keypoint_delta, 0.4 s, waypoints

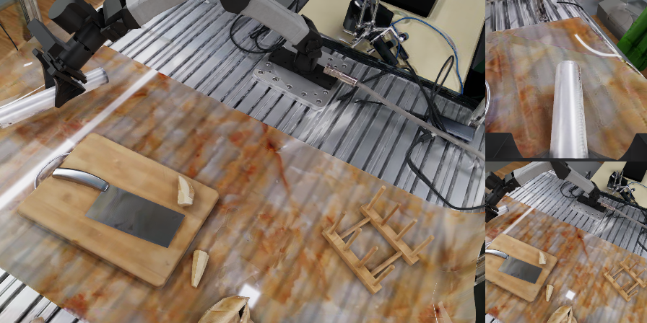R -341 760 707, -63 57 -53, -65 -2 76, 39. Camera 800, 10 80 59, 99 -13 0

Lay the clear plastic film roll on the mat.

R496526502501498501512500481
